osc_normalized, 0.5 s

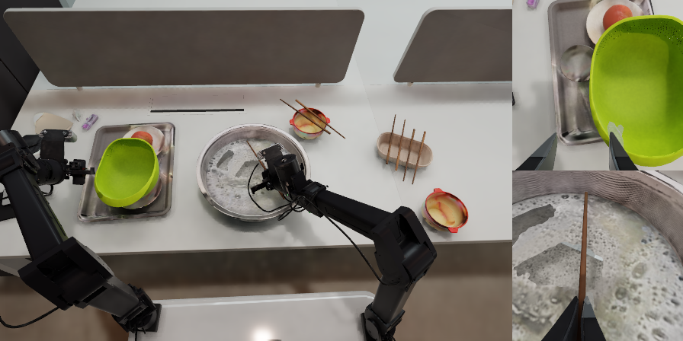R 411 -5 110, 68 40 -61, 51 -86 0, 6. L 316 499 227, 57 0 -82, 1 -100 0, 43. Camera -97 24 915, 54 1 -84, 4 -100 2

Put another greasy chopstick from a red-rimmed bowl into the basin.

[-0.021, 0.047, -0.109, 0.004, -0.006, -0.002, 0.99, 0.000, 0.000, 0.000, 0.000, 0.000, 0.000, 0.00]
